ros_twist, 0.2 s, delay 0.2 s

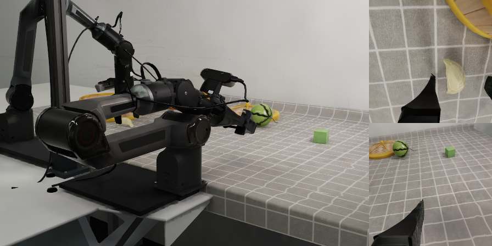R 169 -312 104, 90 -7 -43, -11 -99 -8, 100. L 311 183 29, 9 4 -100, 99 -7 8, 70. Camera -721 -872 336, 76 61 -22, 62 -78 0

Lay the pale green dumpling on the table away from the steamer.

right_twist: {linear: {x: 0.000, y: 0.000, z: 0.000}, angular: {x: 0.00, y: 0.00, z: 0.00}}
right_gripper: {position: 0.100}
left_twist: {linear: {x: -0.001, y: -0.002, z: -0.005}, angular: {x: 0.00, y: 0.00, z: 0.00}}
left_gripper: {position: 0.070}
